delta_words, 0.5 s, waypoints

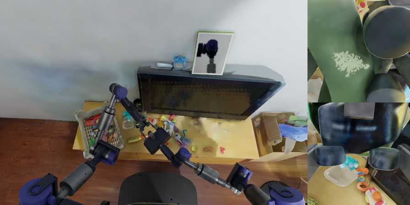R -51 1146 419, -59 24 77, 73 -24 64, 71. L -83 1122 449, 42 86 -29, 47 -48 -74, 67. Camera 1436, 0 88 47, 100 0 0

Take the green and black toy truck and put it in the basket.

R tipaway 0 open 19 L tipaway 0 close 7
